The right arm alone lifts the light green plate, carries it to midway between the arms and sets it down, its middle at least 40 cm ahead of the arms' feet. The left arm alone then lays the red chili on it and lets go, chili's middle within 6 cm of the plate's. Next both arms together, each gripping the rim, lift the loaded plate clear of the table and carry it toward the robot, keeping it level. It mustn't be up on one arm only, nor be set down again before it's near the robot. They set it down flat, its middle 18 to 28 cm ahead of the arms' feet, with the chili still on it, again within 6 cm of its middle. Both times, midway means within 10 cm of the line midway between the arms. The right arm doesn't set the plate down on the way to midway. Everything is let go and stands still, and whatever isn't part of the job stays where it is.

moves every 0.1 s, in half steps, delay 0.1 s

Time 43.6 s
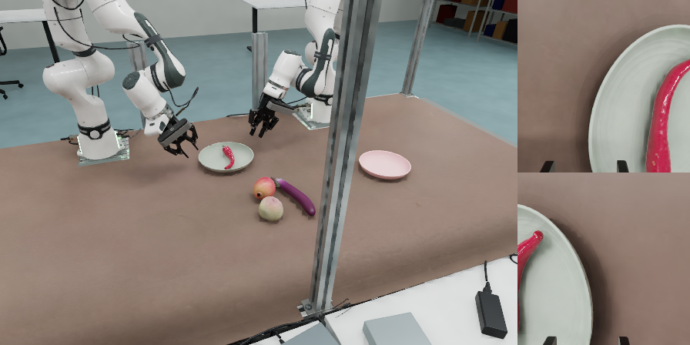C533 R440673553543587524423549459045e354527579 L501673587461590479420456459044e584532639

R501498503
R501498503
hold
hold
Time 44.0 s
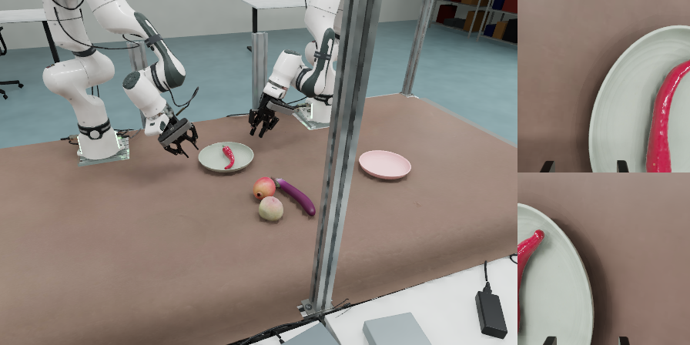C533 R440673553543587524423549458045e354527579 L502673587462590478420456459044e584532639

hold
hold
hold
hold
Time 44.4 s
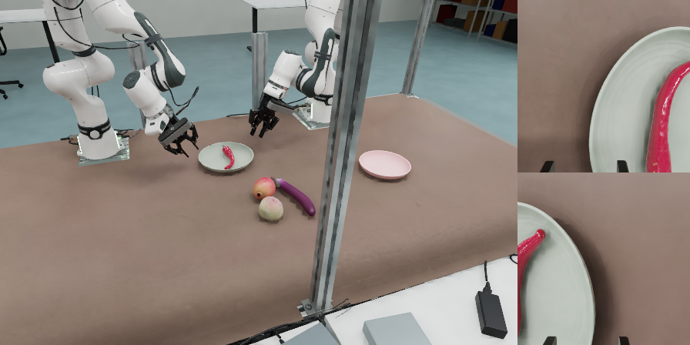C533 R440673553543587524424549458045e354527580 L502673587462590478420456459044e584532639

hold
hold
hold
hold
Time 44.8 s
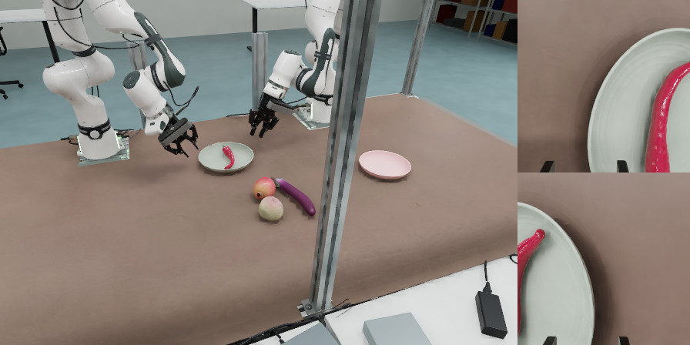C533 R440673553543587524424549458045e354527580 L502673586462590478420456459044e584532639

hold
hold
hold
hold
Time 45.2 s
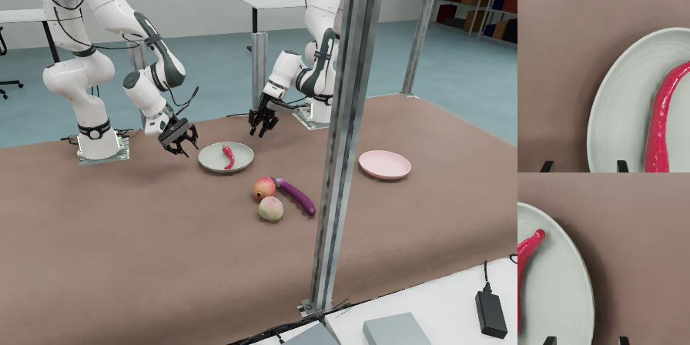C533 R440673553543587524424549458045e354527580 L501673586462590478420456459044e584532639

hold
hold
hold
